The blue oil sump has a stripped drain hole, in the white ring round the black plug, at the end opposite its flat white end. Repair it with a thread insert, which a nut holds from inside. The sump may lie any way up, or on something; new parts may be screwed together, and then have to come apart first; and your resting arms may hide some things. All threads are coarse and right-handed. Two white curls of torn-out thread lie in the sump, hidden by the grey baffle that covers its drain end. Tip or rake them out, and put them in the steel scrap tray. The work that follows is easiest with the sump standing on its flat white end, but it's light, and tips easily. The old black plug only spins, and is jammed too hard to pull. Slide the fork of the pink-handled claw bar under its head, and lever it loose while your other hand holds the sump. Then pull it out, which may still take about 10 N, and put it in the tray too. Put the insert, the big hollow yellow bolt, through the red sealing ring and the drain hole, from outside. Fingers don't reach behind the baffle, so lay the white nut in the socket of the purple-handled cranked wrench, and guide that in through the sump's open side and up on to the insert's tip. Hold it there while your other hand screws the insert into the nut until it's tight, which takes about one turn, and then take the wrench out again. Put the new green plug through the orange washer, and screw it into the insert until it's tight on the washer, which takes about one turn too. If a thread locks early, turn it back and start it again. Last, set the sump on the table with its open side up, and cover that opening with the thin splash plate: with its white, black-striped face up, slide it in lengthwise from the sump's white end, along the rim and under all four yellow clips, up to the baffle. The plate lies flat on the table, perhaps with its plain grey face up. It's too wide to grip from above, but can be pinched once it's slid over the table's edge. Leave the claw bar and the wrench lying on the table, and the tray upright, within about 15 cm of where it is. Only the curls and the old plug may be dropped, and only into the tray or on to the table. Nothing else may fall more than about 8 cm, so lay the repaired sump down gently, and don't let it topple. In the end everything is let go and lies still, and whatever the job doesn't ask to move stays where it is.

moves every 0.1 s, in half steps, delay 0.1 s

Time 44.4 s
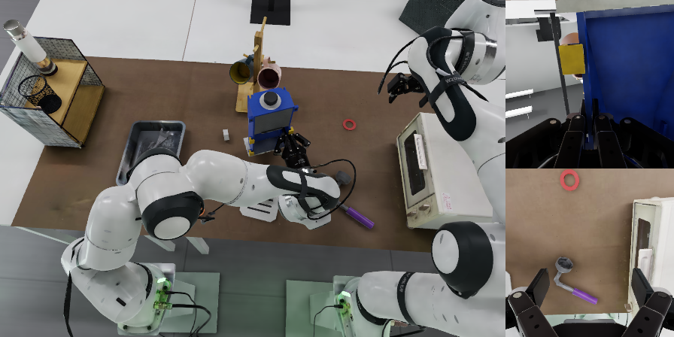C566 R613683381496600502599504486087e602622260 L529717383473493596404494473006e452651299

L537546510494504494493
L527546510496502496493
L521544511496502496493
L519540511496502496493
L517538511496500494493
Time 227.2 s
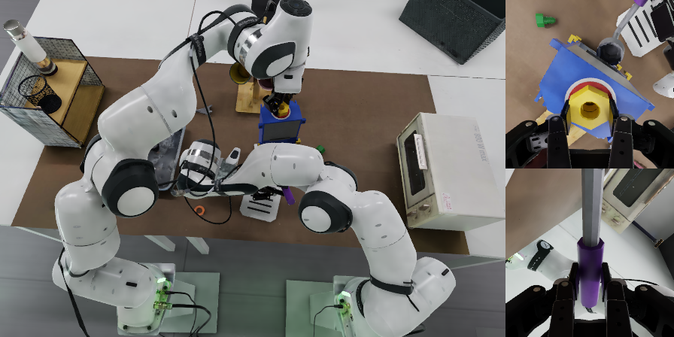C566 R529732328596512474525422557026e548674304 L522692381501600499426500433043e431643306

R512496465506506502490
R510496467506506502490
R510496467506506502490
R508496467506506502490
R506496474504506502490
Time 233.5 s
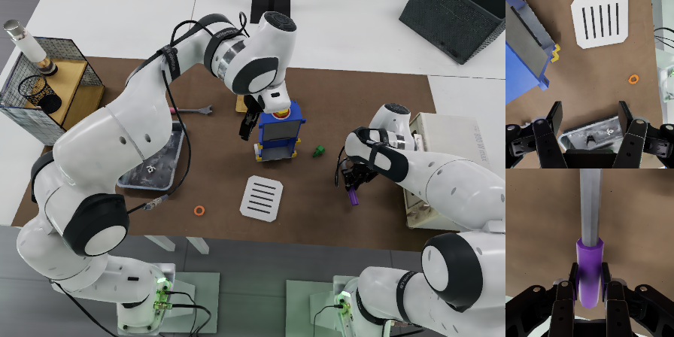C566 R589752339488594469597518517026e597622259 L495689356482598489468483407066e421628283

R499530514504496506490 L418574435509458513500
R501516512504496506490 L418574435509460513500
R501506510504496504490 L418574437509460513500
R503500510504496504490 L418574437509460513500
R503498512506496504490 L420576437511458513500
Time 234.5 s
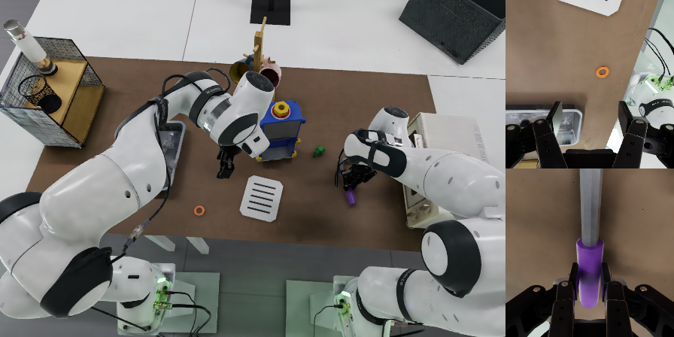C566 R589756341486594470596520518026e598622263 L473711336467593483509485402066e418623261

L431592448513466511500
L435594450513466509500
L437596452513468509500
L441598453513468509500
L441598453513470509500
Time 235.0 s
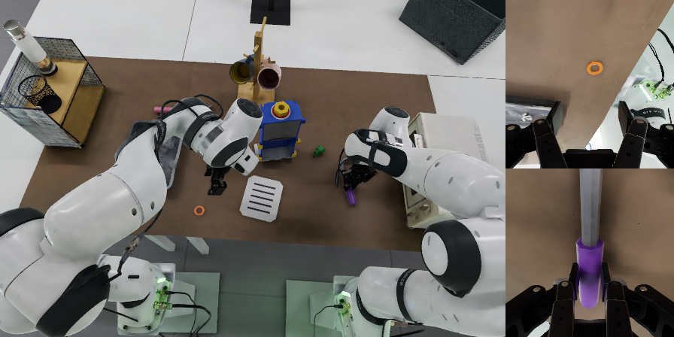C566 R589756341486594470596520518026e598622263 L463725328462590480525490404066e418623255

L443598453513470509500
L443594457513470509500
L446586461513472509500
L454572469512476507500
L462564476510480503500
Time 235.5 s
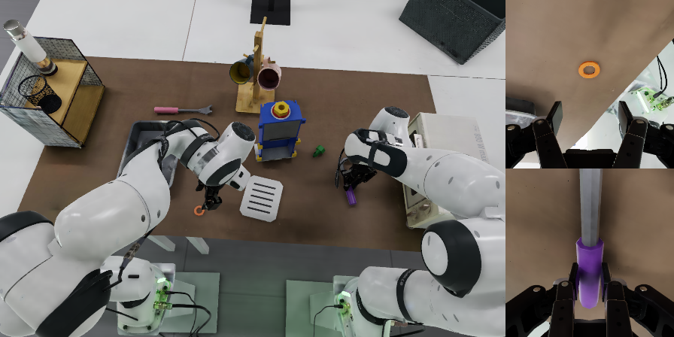C566 R589756341486594470596520519026e598622263 L456740321458588478537495407066e418623253

L471558482510484501500
L475552485508484502500
L477548487508486500500e500500500
L481544491506488500500
L483542491506488500500
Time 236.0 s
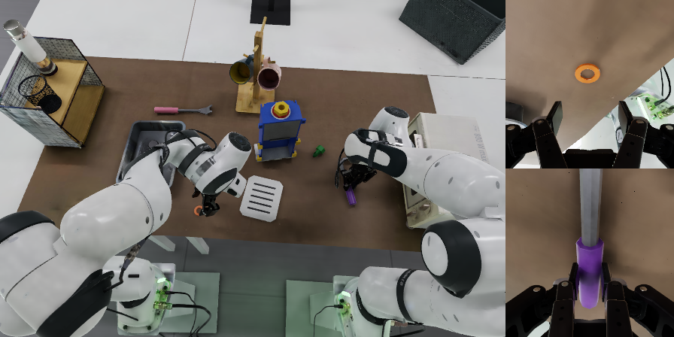C566 R589756341486594470596520519026e598622263 L453746319458588478541497409066e419623254

L484540493506490500500
L482540493506490502500
L482538493506492502500
L484532495506492502500
L486526495506492500500
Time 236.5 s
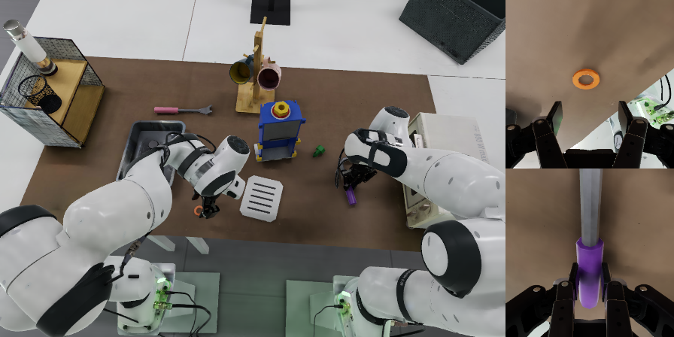C566 R589756341486594470596520519026e598622263 L453750318458588478543498410066e419623256

L486522497506492500500
L486520497506494500500
L486518497506494500500
L486518497506494500500
L486516497506494500500
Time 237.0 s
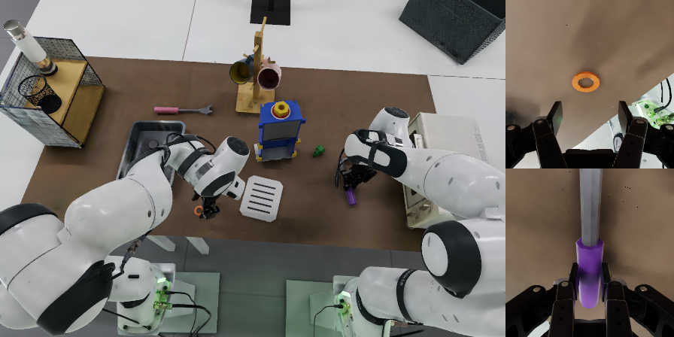C566 R589756341486594470596520519026e598622263 L452751318458588478544498410066e419623256

L488510499504496500500
L492502500
L496496502
L498494502
L500494502
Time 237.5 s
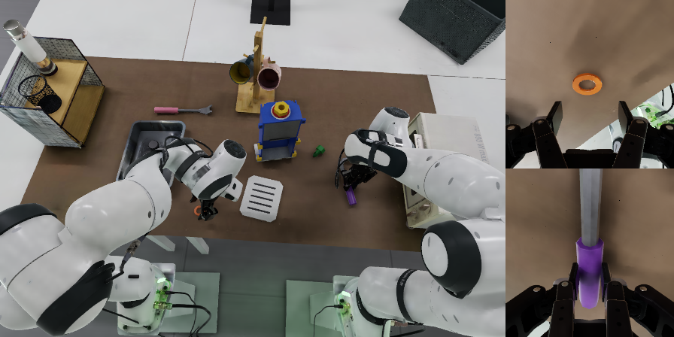C566 R589756341486594470596520518026e598622263 L451753318458588479545500411066e419623256

L500496500
hold
hold
L502500496
L502500496
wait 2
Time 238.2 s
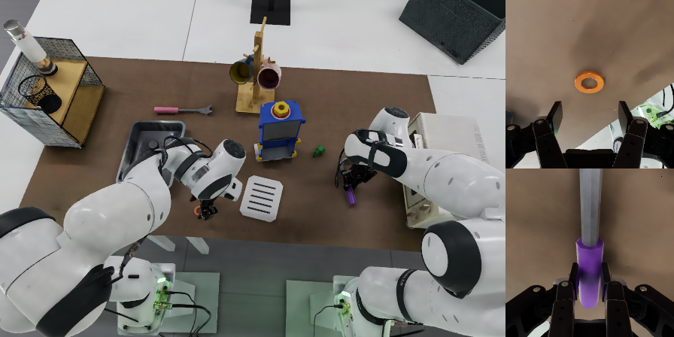C566 R589756341486594470596520518026e598622263 L451752318458589479546501411066e419623255

hold
hold
L500506498498500500485
L500512500498500500485
L500516500498500502487
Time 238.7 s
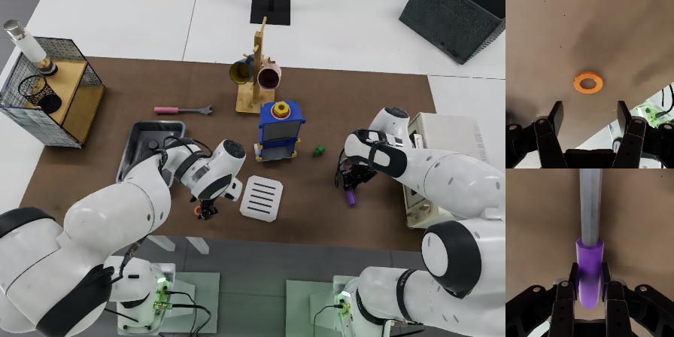C566 R589756341486594470596520518026e598622263 L451752318459589479546500411054e419623255

L502520502
L502524504
L504526506500498500500
L502528508
L502530508
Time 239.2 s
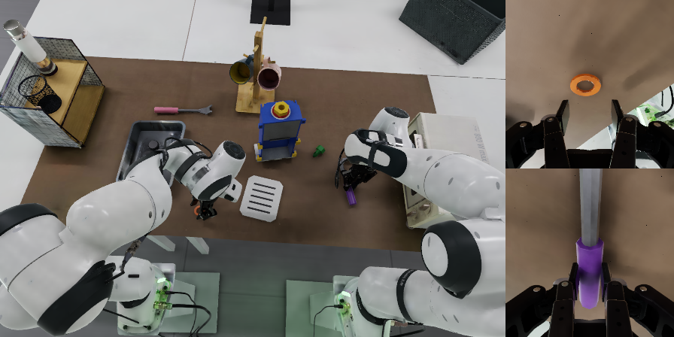C566 R589756341486594470596520518026e598622263 L451755317459588477546498411051e419623257

L502528508
L503528510502498502500
L503528510
L503526510
L503526510
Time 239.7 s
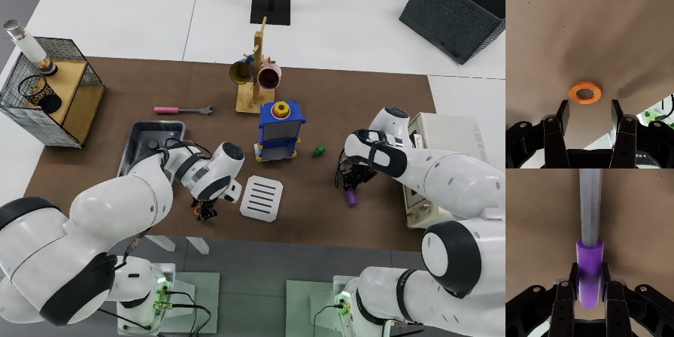C566 R589756341486594470596520518026e598622263 L451758317459588476546498411051e419623260

L505526510
L505528510
L502530508
L502524508
L500500500500500500500
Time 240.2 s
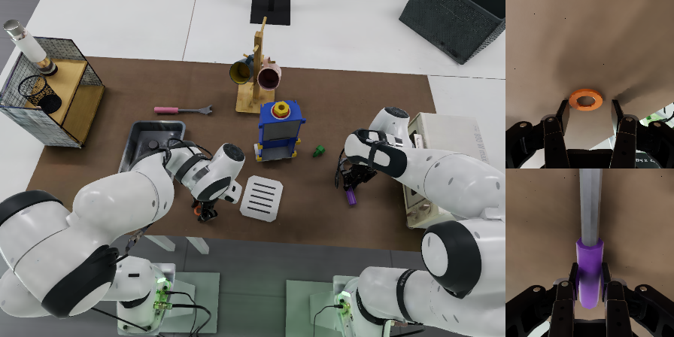C566 R589756341486594470596520518026e598622263 L451759317459588477546498411051e419623262

hold
hold
hold
R500500500500500500526 L500500500500500500460
R500500500500500500526 L500500500500500500460
R500500500500500500526 L500500500500500500460
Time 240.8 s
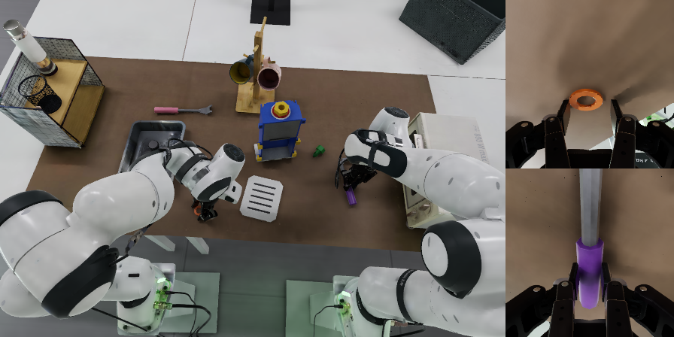C566 R589756341486594470596520518034e598622263 L451759317459588477547499412039e419623262

R500500500500500500517 L500502498498500500461
R500500500500500500507 L500502498498500500464
L500502498498500500464
L500502498498500500464
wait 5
R502468508 L500470498
R505438516 L502436498
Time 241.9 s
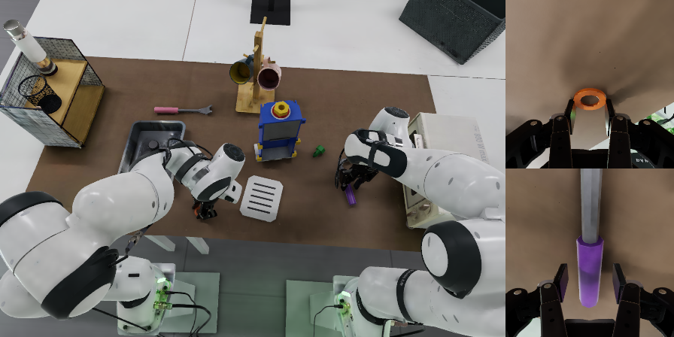C566 R589756341486595471596520518051e598622262 L451759317459588477547498412036e419623260

R502428530496508500500 L513410509502492500490
R496430538494516498500 L526392525508486500490
R491442547490524499500 L536386534510482497490
R490466535490518501500 L528414526508486498490
R486486537488520501500 L532422528506480498490
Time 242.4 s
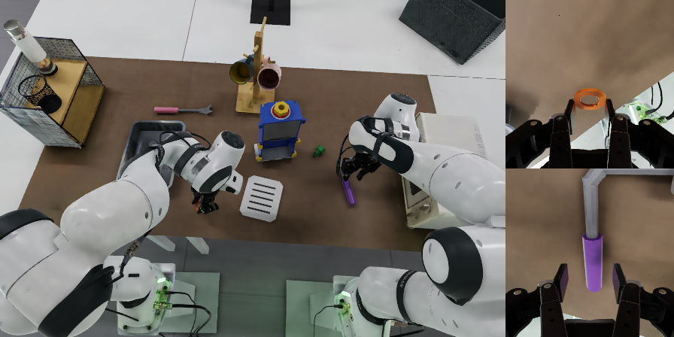C566 R589744347485595472598518510051e598622261 L454744320463589475553499415036e419623254

R484502539486524501500 L536426530506474498490
R481508547484530501500 L544418537506468498490
R482510541484524503500 L538432534506472500490
R481510543484524503500 L540428538506470500490
R479510547482526503500 L542426540506468500490
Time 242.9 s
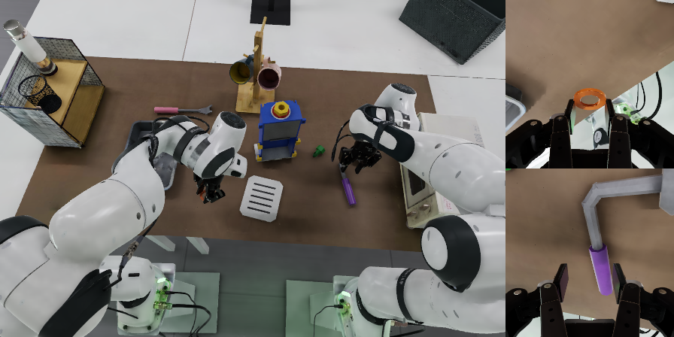C566 R586744353481594471598518495051e599623267 L460733325469591474563500423036e418623252

R477508551482528501500 L549420543504464500490
R481506543484522501500 L540434538502470500490
R479508545484524501500 L545434541502468500490
R477508547482526501500 L549434545502464498490
R475508552482530501500 L553426549502460498490
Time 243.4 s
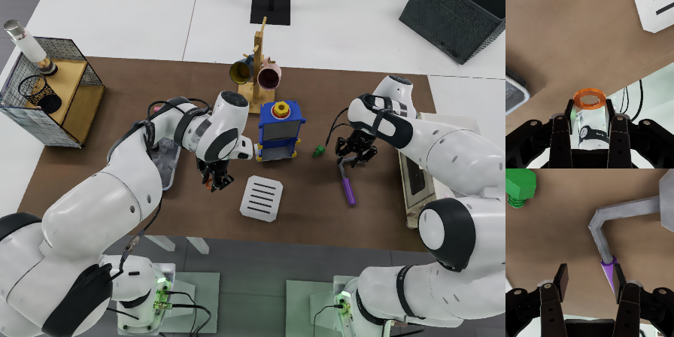C566 R583744361477592469596516478051e600626275 L467721330475593473575502434036e418623255

R483508543484522503500 L543442541500468498490
R483510545482524501500 L545440543498466500490
R481510547480526501500 L549438547498462500490
R479508553480530501500 L555432553498460498490
R476510560478532501500 L560426558498456498490
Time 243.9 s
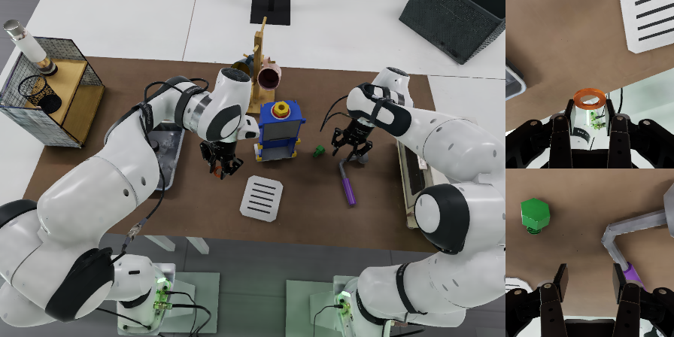C566 R580744368473591467591513461051e602629283 L475710337482594471587501450036e418623261

R476512562478532499500 L562426560498454498490
R478512559478532499500 L560430558498456498490
R476514564476532499500 L564432560496454498490
R476514566476534499500 L566434562494452498490
R480514561476530499500 L560442560494456498490
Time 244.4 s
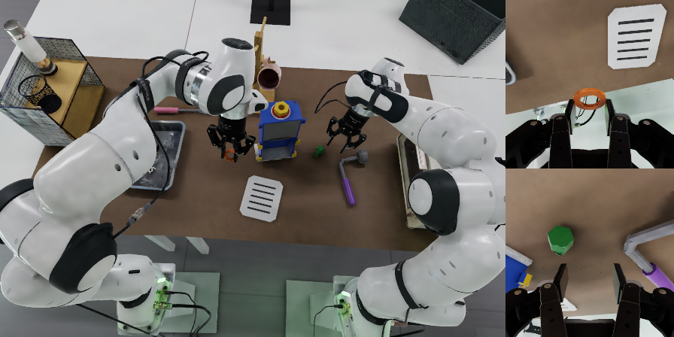C566 R575744378467588465581507442051e603634292 L485698345492595470596499472036e417624272

R475528550478528499500 L562444564492454498490
R470542540478526499500 L564446566492452498490
R472544528482522499500 L558454561492458498490
R481534517486514501500 L562456562490456499490
R491522513490508501500 L566458566490452499490
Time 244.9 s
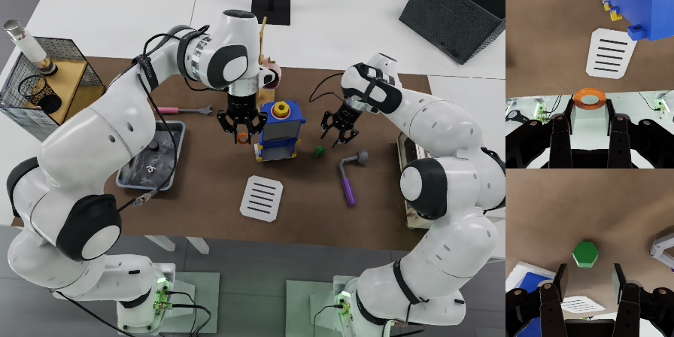C566 R570749384463585463572500430051e603640300 L495689353502594467600496496036e417627284

R499512510492504502500 L558464561490458501490
R502508508494502502500 L560466564488454501490
R502508506494502502500 L562468572488452501490
R502510504494502502500 L550476565490458501490
R500510504494502502500 L554478571488456503490
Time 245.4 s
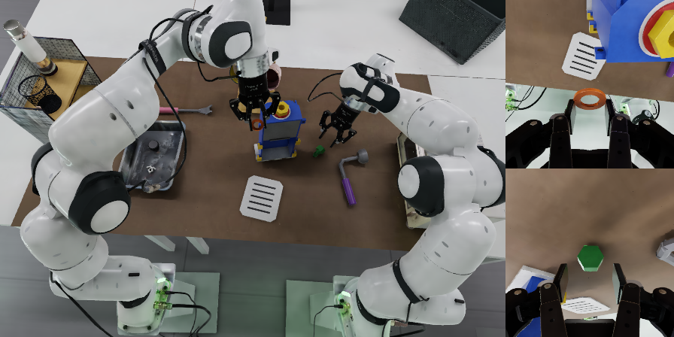C566 R570749385463585463570500429051e603641302 L506682361514593465598493520036e419633296

R500508502 L559480577486452503490
R498504502 L548486567488458503490
L548492569488458503490
L544496567488460505490
R500496498 L542496566488460505490
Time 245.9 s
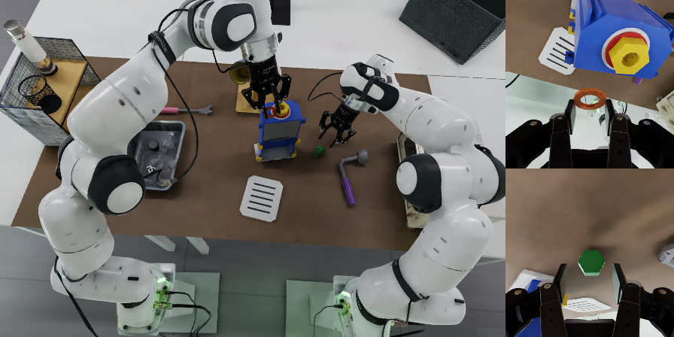C566 R570750385462584461570499429051e604643304 L515678369523590463591493541036e423640306

L533500556490468505490
L525514551492472506490
R502498496 L517524545494476506490
R502498496 L513530541494478506490
R502498496 L510530539496480506490
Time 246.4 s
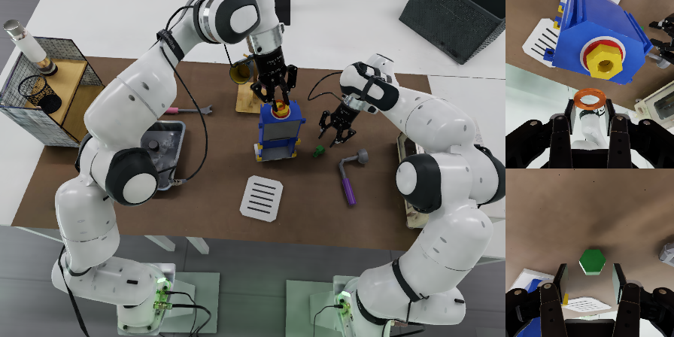C566 R570750386462584461570499429051e603643304 L521678373528588462585495552036e427646312

R502498496 L510530539498482506490
R502498496 L512530539498482506490
R502498496 L514530537500482506490
R502498496 L514528537500482504490
R502498496 L510524535500484504490
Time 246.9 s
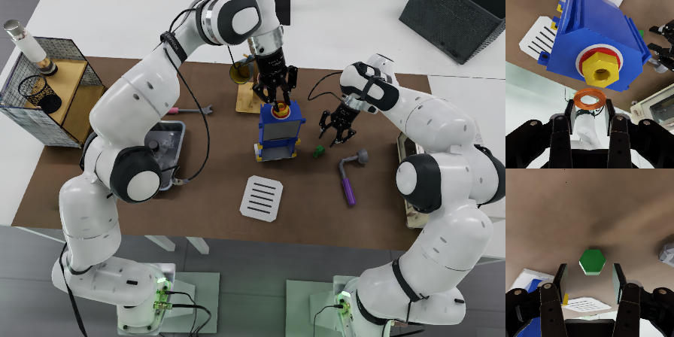C566 R570750386462584461570499429051e603643304 L522680375529587461583497556036e428648313

R502500496 L506522532500486504490
L504518530500486506490
L504518530502486504490
L504516530502488504490
L504516528502488504490
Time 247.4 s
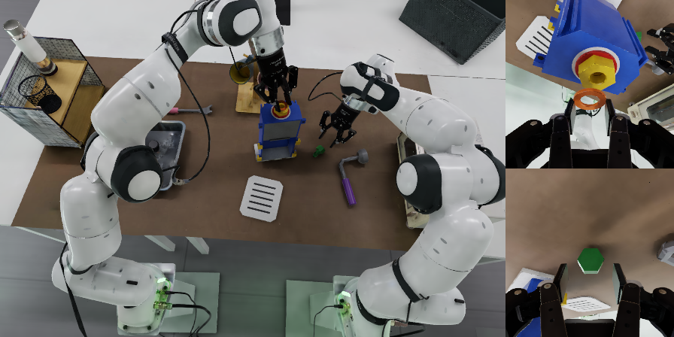C566 R570750385462584461570499429051e603643303 L523681376530587462582497557036e428649314

L501516522500490506490
L501512518500494504490
L503506510
L502500504
L498498500
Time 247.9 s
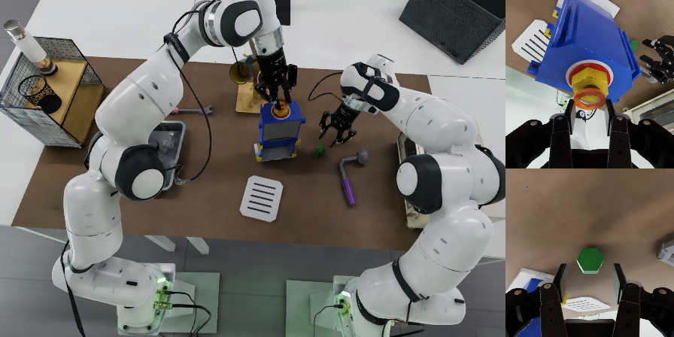C566 R570750385462584461570499429051e603643303 L523684379530588463579499561036e429650315

L496496498
L496498496
L496498496
L496500494
L496500494
L496500496
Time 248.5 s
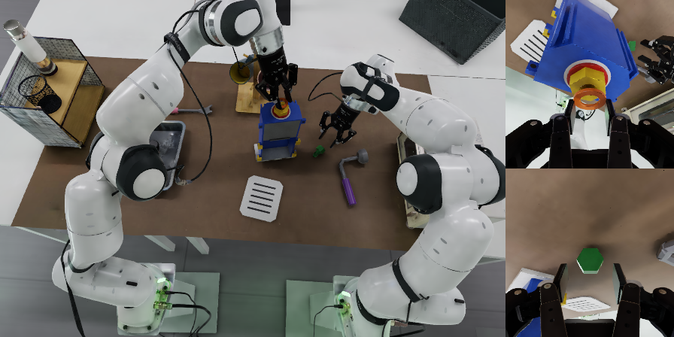C566 R570750385462584461570499429051e603643303 L523683379530588463579498561036e430650315

L496500496
hold
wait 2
R494514496 L500506498
R490524493 L500510498500500498490
R485530489502498500500 L500514496
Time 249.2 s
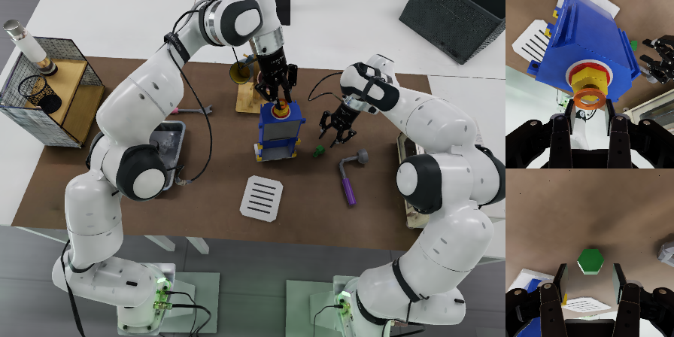C566 R570751385462584461570499428051e603643303 L523683379530588463579499561036e430650315

R485526489 L500514496
R483524489 L502514498
R485520491 L502512498
R485520491 L502510498
R485520491 L502510498
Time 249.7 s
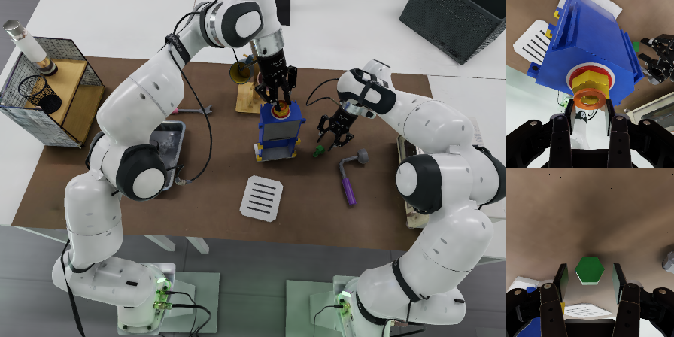C566 R569755383462584462570499428051e603643303 L523685379529588462579500561036e429650315

R483520491 L502508498
R483520491502498500500 L500508498504500494490
R484514495 L500506498504500494490
R488510497 L500504496
R490504497 L500500494
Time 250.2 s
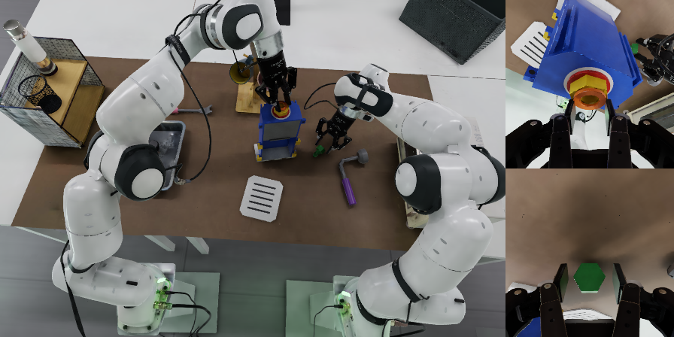C566 R568758382463585462570499429051e603643303 L523686379529588463579499561036e429650315

R492502498 L502500492
R492502498 L502500494
R492502498 L500504492
R492502498 L498508492
R494502498 L500510492
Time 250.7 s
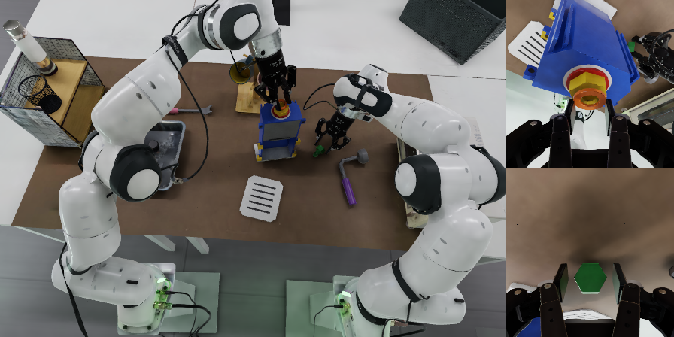C566 R567758382463585462570499429051e602643303 L523685379532588464579496561036e427648313

R496502498 L502510494
L504506498
hold
hold
hold
